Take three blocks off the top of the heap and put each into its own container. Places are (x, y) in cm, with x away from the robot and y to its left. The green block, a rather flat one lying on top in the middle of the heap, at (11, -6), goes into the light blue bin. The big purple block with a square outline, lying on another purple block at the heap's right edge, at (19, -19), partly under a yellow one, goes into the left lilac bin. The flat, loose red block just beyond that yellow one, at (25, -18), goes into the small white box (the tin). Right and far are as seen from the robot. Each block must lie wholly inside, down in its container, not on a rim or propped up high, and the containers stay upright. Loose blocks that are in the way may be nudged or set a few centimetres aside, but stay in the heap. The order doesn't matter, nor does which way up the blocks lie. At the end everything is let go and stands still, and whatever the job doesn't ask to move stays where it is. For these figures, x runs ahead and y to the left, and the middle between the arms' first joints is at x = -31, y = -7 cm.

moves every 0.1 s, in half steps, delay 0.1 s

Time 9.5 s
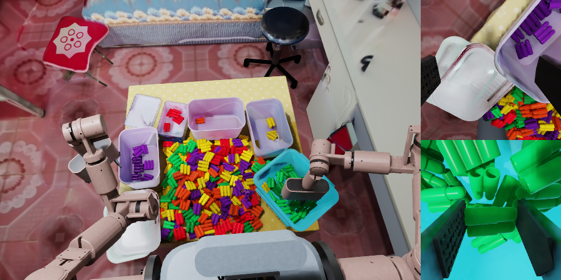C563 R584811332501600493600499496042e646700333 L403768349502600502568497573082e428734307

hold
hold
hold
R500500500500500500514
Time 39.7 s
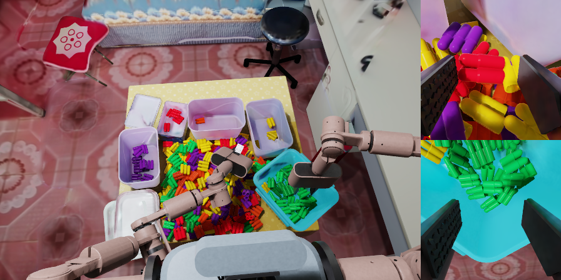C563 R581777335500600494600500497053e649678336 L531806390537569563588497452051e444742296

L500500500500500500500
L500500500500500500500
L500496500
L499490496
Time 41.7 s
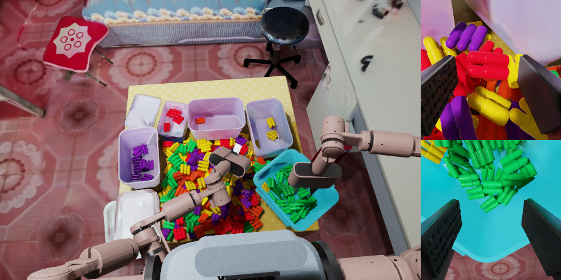C563 R581777335500600494600500497053e649678336 L529805390537569562588497452051e444744294

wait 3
L500500503
L501502504
L503500503
L504500504
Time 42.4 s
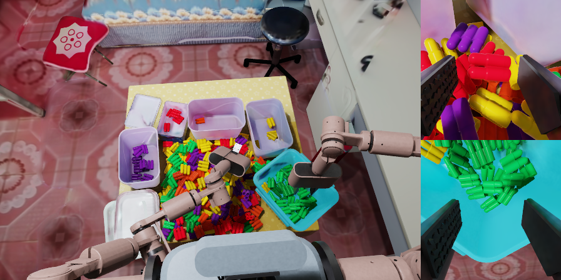C563 R581777335500600494600500497053e649678336 L529805390536569562588497452051e444744294

L503500503
L501500504
L501502504
L503502506
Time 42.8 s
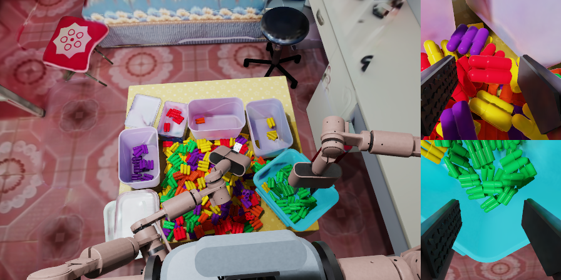C563 R581777335500600494600500497053e649678336 L529805391536569562588497452051e444743295

L503502506
hold
L501502501
L503502503
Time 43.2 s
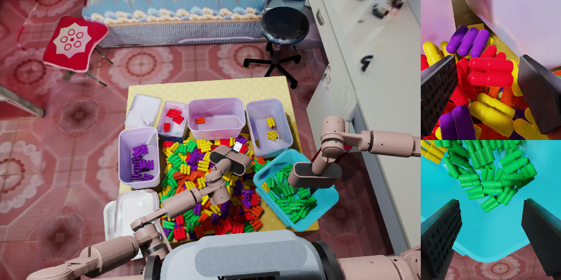C563 R581777335500600494600500497053e649678336 L529806392536569562588497452051e444742296

L503502503
L501502504
hold
hold
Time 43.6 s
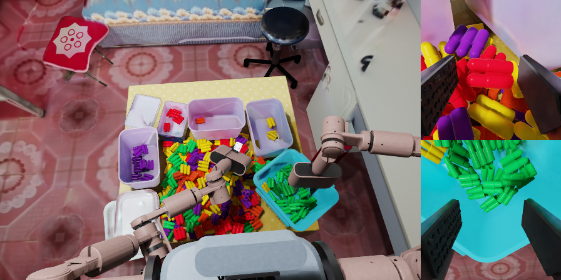C563 R581777335500600494600500497053e649678336 L529806392536569562588497452051e444741297

hold
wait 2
L503500500
L506500500
L504500501
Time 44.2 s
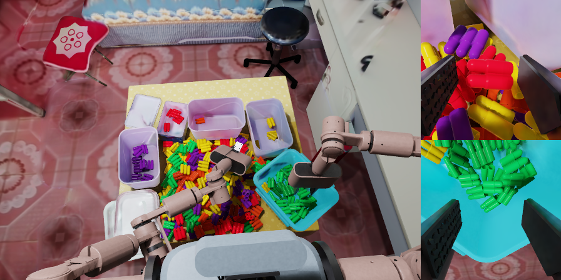C563 R581777335500600494600500497053e649678336 L530806392536569562588497452051e444741298

L504502501
L504502501
L504502501
L503504503
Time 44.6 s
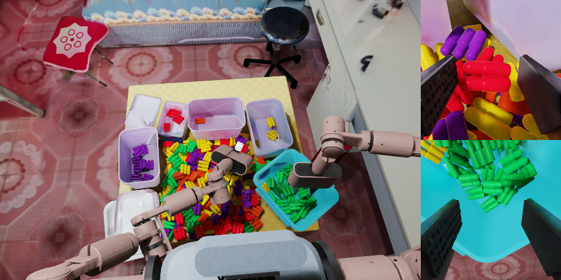C563 R581777335500600494600500497053e649678336 L531807393536569562588497452051e445740299

L503504503
hold
hold
L501502501
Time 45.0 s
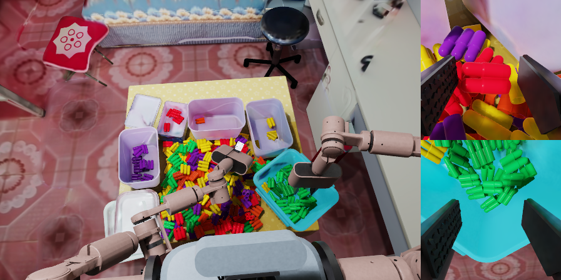C563 R581777335500600494600500497053e649678336 L531807393536569562588497452051e445739300

L503504503
L501504504
L501502504
L501504504
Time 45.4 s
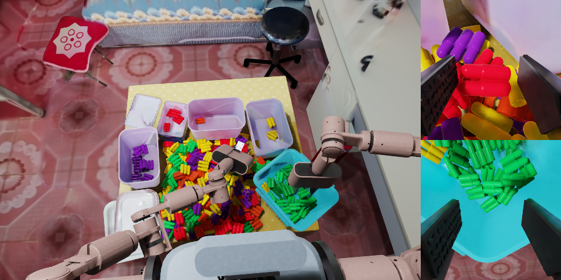C563 R581777335500600494600500497053e649678336 L532808394536569562588497452051e445737301

L500504503
L500504503
L503504503
L501504501
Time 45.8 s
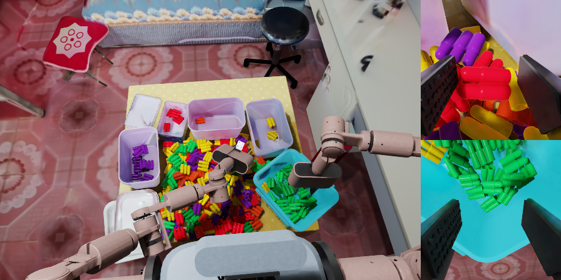C563 R581777335500600494600500497053e649678336 L532808394537569563588496453051e445736302

hold
hold
hold
hold
L500500500500500500481
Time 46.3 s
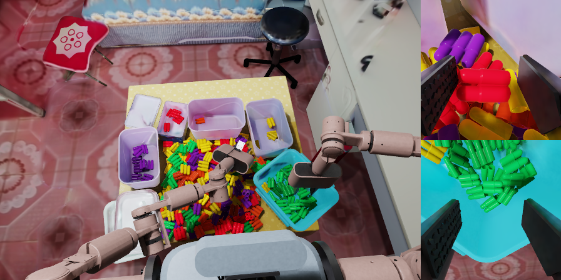C563 R581777335500600494600500497053e649678336 L532808395537569563588497452051e445736303

L500500500500500500481
L500500500500500500491
L500500500500500500491
L500500500500500500491
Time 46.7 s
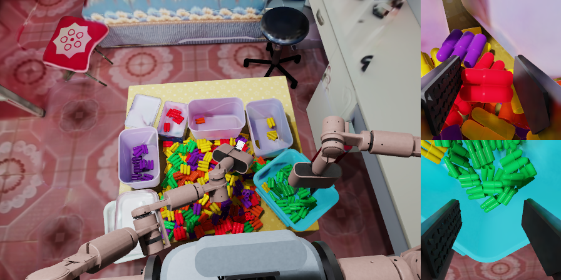C563 R581777335500600494600500497053e649678336 L532808395536569563588497452042e445736303

L496490493
L490478484
L486466477
L480460472e477536469
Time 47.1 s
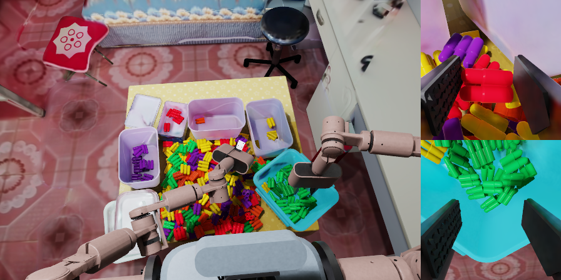C563 R581777335500600494600500497053e649678336 L532803392537569563588497452042e442738302

L470442470496500501490e477536469
L463428466492496500490
L460416466492498500490
L457412466492500503490
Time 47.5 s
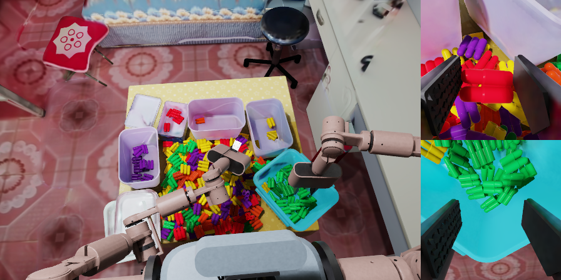C563 R581777335500600494600500497053e649678336 L525789385536572560588496452042e437743298

L460416472494500503490e497506494
L465422473494500503490e508504491
L480458483494498500490
L496486496
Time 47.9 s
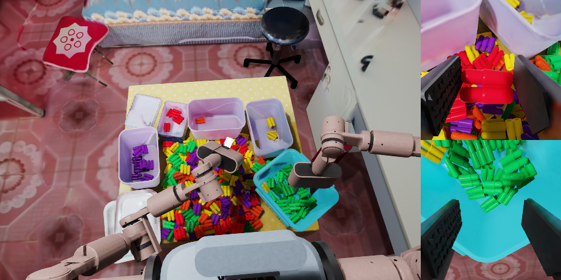C563 R581777335500600494600500497053e649678336 L518775380534575557588496452042e435743299

hold
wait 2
L482504510500500503490e493500501
L436514533503502511490e469500509
L379520560504504524490e439496519
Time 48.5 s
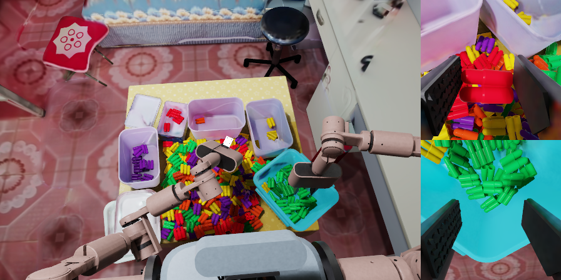C563 R581777335500600494600500497053e649678336 L514776382533576557587499451042e431743300

L323522581507506533490e412490526
L292508590507506535490e397484527
L281494587506504534490e395478526
L297478577506504531490e405474521
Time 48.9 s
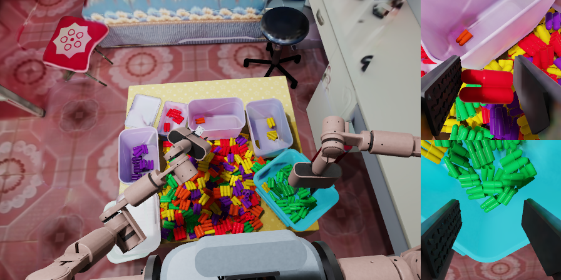C563 R581777335500600494600500497053e649678336 L475779399517579559581522446042e416740304

L333472557504504524490e424476514
L395478534503502514490e451484507
L456490516e479492504
L487498504
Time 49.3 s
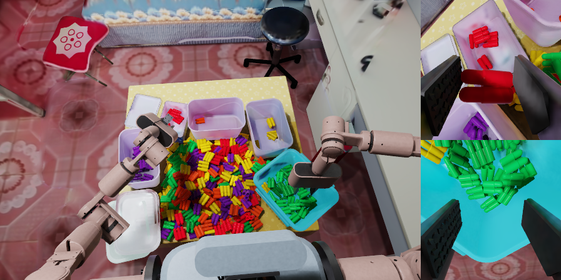C563 R581777335500600494600500497053e649678336 L450775407509580560577533446042e404737306

hold
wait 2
L501504504e503500500
L504514513e506498503
L510526527e513494507
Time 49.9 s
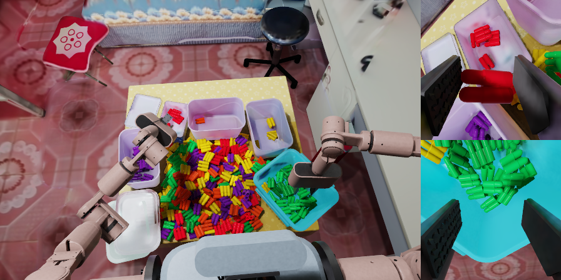C563 R581777335500600494600500497053e649678336 L451776408509580560577533445042e404736307

L513536538e518492513
L514546545e524488515
L514554551500498500490e528486517
L514562551e530484518
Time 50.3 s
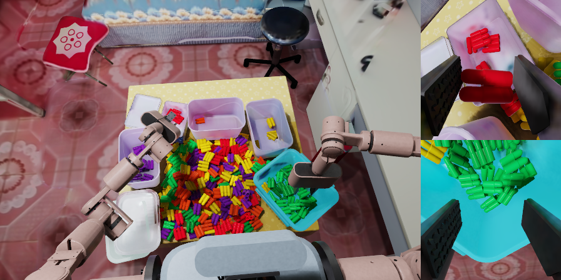C563 R581777335500600494600500497053e649678336 L454786416508580560577533445042e408734310

L511566548e530482518
L507566544e531482517
L502566538501500501490e531482517
L501560530e530482515
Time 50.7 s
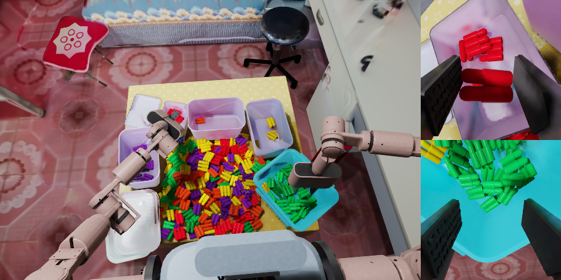C563 R581777335500600494600500497053e649678336 L455800426508579560577533446042e415731313

L497556523501502501490e527482513
L496548516e525482511
L494538511e521484510
L496526507e517488508
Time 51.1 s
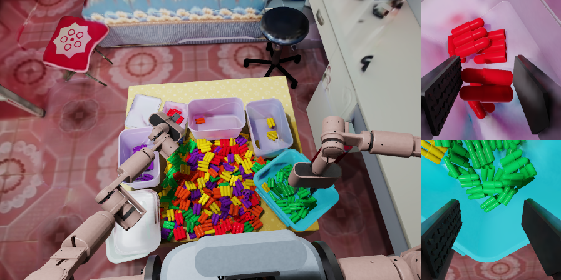C563 R581777335500600494600500497053e649678336 L453811429508579561577534446042e419728316

L499514504501502501490e511492506
L500504503e506496503
L500500500
hold
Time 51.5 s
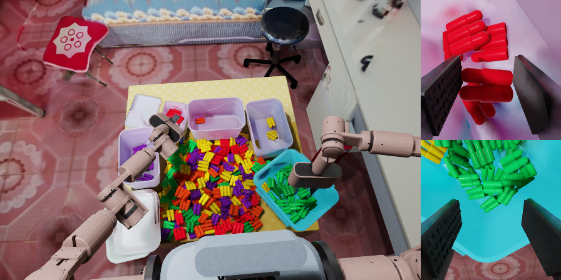C563 R581777335500600494600500497053e649678336 L453812430508579561576535445042e421726316

hold
hold
hold
L500500500500500500514
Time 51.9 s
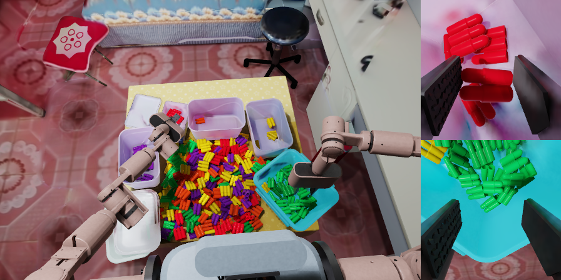C563 R581777335500600494600500497053e649678336 L453812430508579561576535445042e421726316

L500500500500500500511
hold
hold
hold
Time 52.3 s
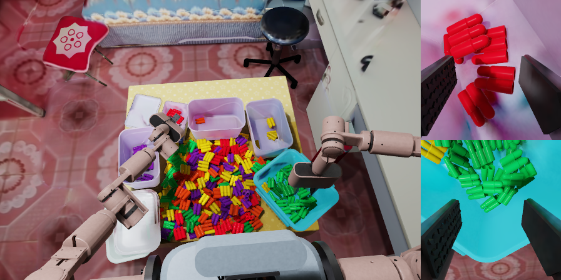C563 R581777335500600494600500497053e649678336 L453812430508579561576535445053e421727316

hold
L503480494
L506458489499498499500
L506434477
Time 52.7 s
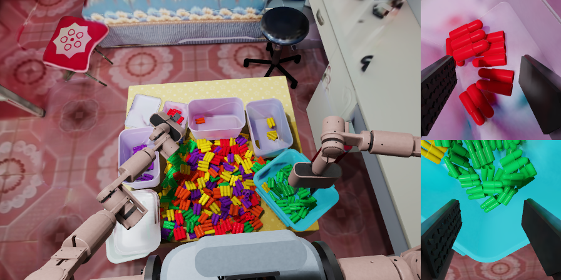C563 R581777335500600494600500497053e649678336 L455807429509578561576534445053e418728315

L503420466499498499500
L498418456
L496420451e449510489
L487426442499500499500e448508487
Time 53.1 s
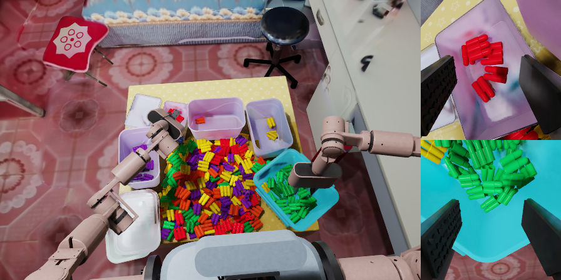C563 R581777335500600494600500497053e649678336 L456790421509579561577533446053e410732312

L483426441
L479434439
L480438441
L487466465
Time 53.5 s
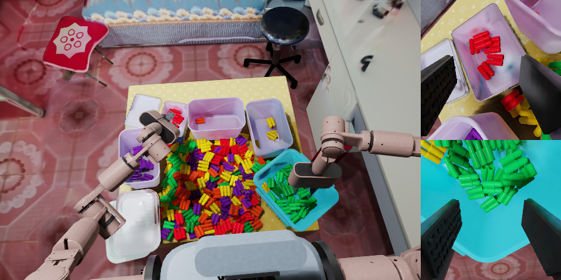C563 R581777335500600494600500497053e649678336 L452775409509579561577533446053e401733310

L496490490
hold
hold
hold
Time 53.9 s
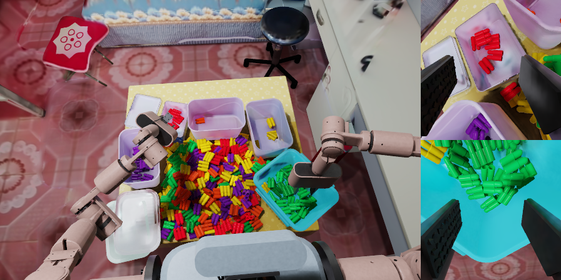C563 R581777335500600494600500497053e649678336 L451774407509579561577533446053e400733309

hold
hold
hold
hold
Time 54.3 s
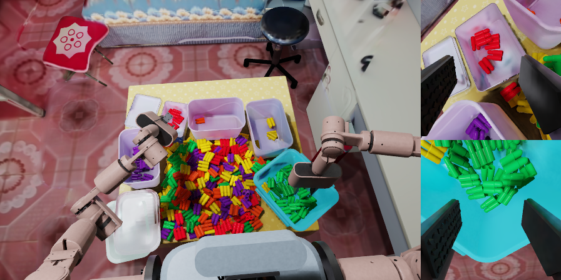C563 R581777335500600494600500497053e649678336 L451774407509579561577533446053e400733309

hold
hold
hold
hold
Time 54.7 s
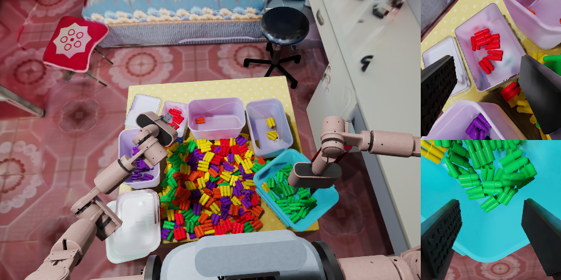C563 R581777335500600494600500497053e649678336 L452774407509579561577533446053e400733309

hold
hold
hold
hold
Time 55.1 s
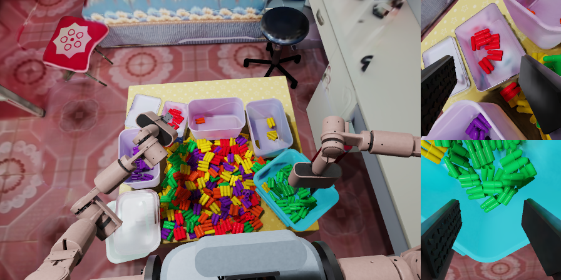C563 R581777335500600494600500497053e649678336 L452774407509579561577533446053e400733309

done
